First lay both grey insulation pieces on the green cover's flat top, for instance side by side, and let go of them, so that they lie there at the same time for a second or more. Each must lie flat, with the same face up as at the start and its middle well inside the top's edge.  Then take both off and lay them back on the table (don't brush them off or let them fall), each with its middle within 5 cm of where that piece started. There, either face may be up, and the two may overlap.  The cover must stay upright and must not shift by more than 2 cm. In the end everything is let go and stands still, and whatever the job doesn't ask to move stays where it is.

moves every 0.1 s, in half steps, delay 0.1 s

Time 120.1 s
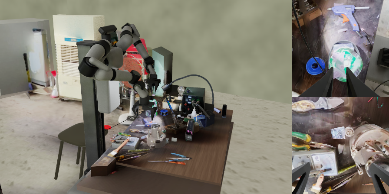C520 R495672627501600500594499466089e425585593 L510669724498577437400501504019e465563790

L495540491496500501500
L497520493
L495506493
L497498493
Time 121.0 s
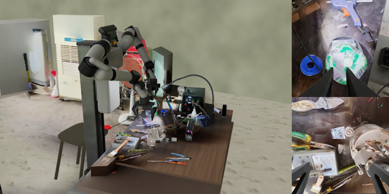C520 R495672627501600500594499466089e426585593 L510675724498577436400500504019e470568790

hold
R506510517500494500495 L499500496
R511522534499488503495 L500500496
R522542564499480503492
R529554583499474503492 L499500496
R538560597501470502492e595554526 L499500496501500502514
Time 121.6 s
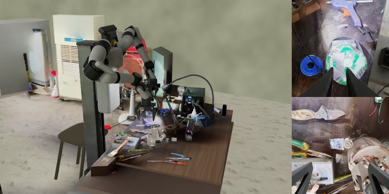C520 R498677635502600499597498476080e434591594 L510675724498577436400500504019e470568790

R539564599503470503492e594554535 L499500498501500502507
R547564587502472499492 L502486506504506500500
R548564582501474497492 L504474511508510499500
R522566560500484500492 L510470526516522496500
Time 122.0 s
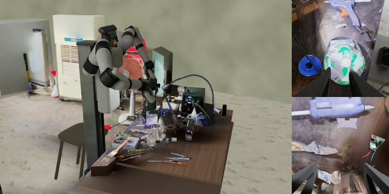C520 R507690652501600499600499494067e450602600 L509675724496577437400499506026e470567790

R507562540503492501495 L515478541522530496500
R504534516 L518486553528536494500
R501514502 L518492559531540491500
L521496567534542487500
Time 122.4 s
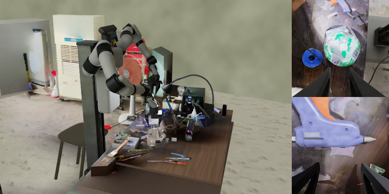C520 R509700659500600500600500499061e456610605 L511671731485586451404500529026e467564790

L523496568531544486500
L522494564529544485500
L523494566530542482500
L520494565526542479500
